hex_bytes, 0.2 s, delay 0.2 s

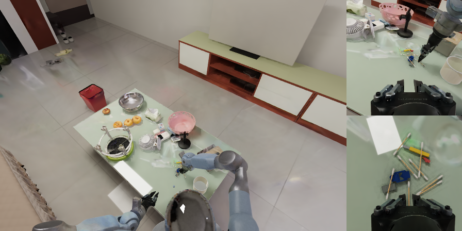R 64 1370 671, -10 98 16, 86 1 51, 14. L -122 1213 458, 38 58 72, 92 -19 -34, 22. Camera 1387, -1 73 69, 100 1 0

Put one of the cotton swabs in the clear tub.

7F37F9831800800800DCB800800800800800800C84
